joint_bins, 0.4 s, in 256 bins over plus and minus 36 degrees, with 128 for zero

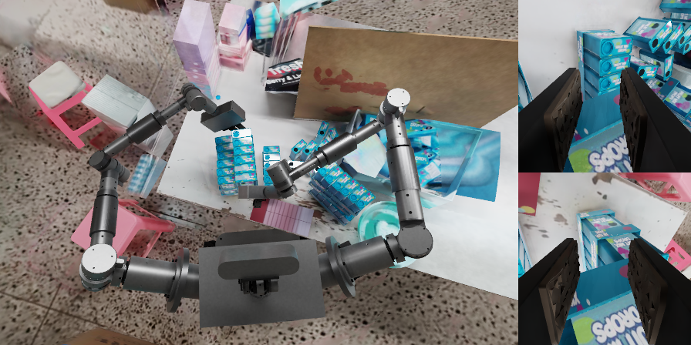R joints -4 74 17 -120 60 69 -57, 254 20 252, 23 41 -88, -2 91 42, 29. L joints 19 79 -44 -70 -92 74 -56, 511 31 255, -14 -52 -84, 1 -85 53, 22. Camera -4 -3 1340, 29 -2 -96, -8 -100 0

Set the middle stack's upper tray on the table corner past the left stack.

131 139 129 139 129 128 124 92 136 118 125 117 128 128 127 68
